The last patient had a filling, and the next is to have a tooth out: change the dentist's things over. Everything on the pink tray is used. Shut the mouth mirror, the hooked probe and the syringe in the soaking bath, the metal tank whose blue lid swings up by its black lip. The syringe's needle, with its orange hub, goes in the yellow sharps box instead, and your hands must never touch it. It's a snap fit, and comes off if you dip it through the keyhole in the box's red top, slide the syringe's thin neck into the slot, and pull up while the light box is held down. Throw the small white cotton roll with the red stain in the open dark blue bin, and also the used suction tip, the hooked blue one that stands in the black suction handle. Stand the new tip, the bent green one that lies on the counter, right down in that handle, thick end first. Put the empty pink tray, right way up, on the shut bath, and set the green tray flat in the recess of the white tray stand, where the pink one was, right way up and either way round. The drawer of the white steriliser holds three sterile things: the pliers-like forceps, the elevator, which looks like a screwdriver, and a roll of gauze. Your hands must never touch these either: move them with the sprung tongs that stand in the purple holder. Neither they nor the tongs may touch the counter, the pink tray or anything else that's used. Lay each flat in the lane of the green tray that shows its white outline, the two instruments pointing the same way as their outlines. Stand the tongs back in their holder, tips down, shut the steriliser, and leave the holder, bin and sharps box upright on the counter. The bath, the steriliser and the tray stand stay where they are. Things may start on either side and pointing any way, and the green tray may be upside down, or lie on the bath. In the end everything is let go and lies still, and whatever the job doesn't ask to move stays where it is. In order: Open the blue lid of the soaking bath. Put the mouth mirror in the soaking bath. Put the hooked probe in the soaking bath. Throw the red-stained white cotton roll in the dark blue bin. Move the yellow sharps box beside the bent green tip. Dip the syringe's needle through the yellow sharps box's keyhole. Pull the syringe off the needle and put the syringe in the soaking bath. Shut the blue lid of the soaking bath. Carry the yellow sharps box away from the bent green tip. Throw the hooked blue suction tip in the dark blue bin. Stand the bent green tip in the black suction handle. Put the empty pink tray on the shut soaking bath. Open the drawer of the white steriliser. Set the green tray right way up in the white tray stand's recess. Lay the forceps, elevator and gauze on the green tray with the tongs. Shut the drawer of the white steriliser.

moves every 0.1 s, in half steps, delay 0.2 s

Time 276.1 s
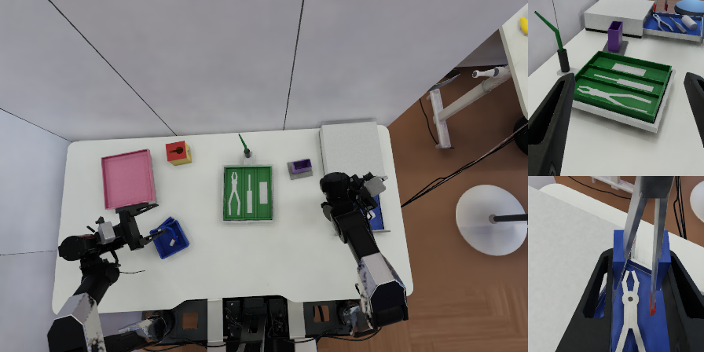C578 R586702290577539551554502416029 L432683261591500541541500409070

R500504502
hold
hold
hold
hold
hold
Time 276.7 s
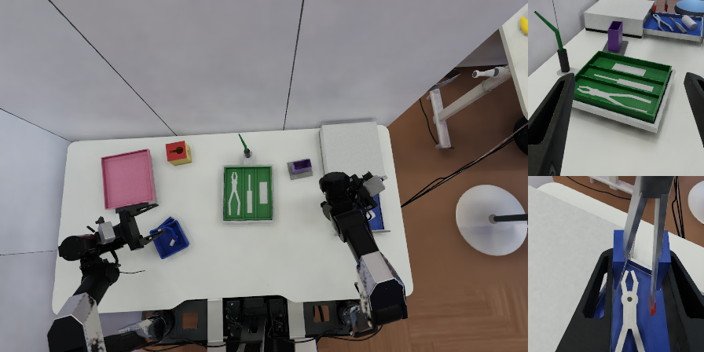C578 R587703290578539550554500416029 L432683261591500541541500409070

R500530500498500500500
R500558502
R502564500
R500552498
R500526498498500500490
R500510500
R498504500500498502473
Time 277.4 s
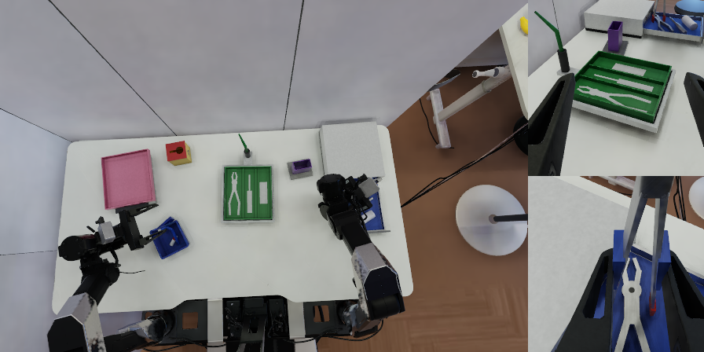C578 R587712290578538549553500416027 L432683261591500541541500409070

R498504500500498502476
R500504498498498500481
R500504500498500500481
R500504500498500502481
R501494494
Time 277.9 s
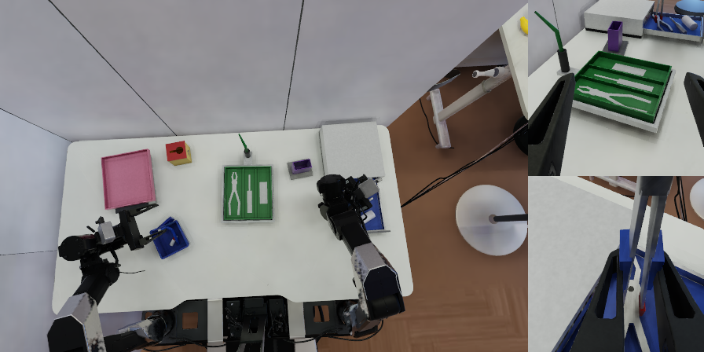C578 R587712290578538550554501416020 L432683261591500541541500409070

R502484489
R502460489
R502440491
R502422498506500499490
R502414498508500500490
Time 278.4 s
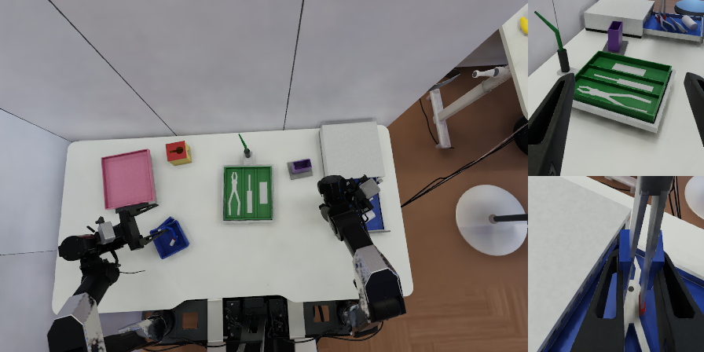C578 R587710288577541548554497416020 L432683261591500541541500409070

R504440497508500500490
R504466499508502500490
R504484499
R502488500
R502490500
